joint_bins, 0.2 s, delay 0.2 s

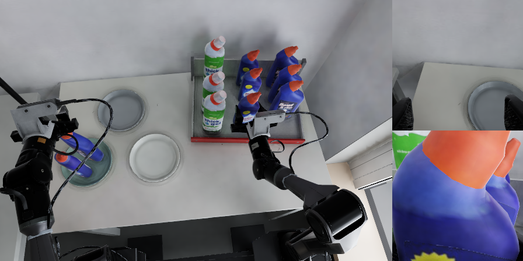R joints 23 97 -36 27 -47 -14, 417 -186 175, 98 10 -20, 9 -100 -3, 68. L joints 15 63 -65 -19 31 16, 354 353 346, 87 14 -47, 16 -99 0, 65. Camera 18 12 974, 39 -3 -92, -8 -100 0

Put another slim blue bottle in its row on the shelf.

124 140 112 140 129 120 121 128 128 128 128 128 128 181
